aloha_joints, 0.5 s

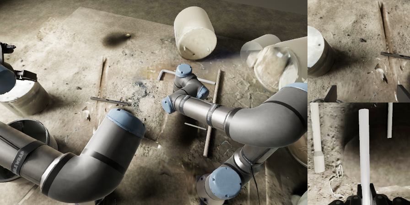R joints -57 -98 -120 -52 90 142, 467 -157 93, 1 0 -100, -95 31 -1, 14. L joints -24 -66 -102 -89 64 63, 375 534 435, 48 1 -88, 0 -100 -2, 88. Camera -124 4 996, 56 -2 -83, -1 -100 1
[-0.416, -1.155, -1.782, -1.547, 1.125, 1.103, 1.00, -0.987, -1.704, -2.087, -0.912, 1.563, 2.470, 0.16]

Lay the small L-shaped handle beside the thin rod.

[-0.416, -1.155, -1.782, -1.547, 1.125, 1.103, 1.00, -1.169, -1.750, -2.251, -0.701, 1.564, 2.310, 0.00]
